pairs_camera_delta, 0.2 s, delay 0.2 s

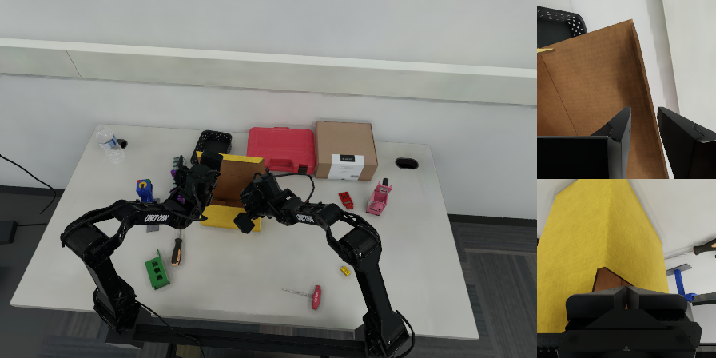R -73 88 1077, -59 3 81, -59 67 -46, 0. L -171 -42 1014, 12 -59 80, 30 -74 -60, 19. Camera 1136, 2 -55 -84

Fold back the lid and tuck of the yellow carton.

R: position x=+1 y=+2 z=+2 rotation rx=-0.7 ry=+0.2 rz=-0.4 | L: position x=-6 y=+1 z=-1 rotation rx=-4.0 ry=-9.1 rz=+14.8 grip=-8
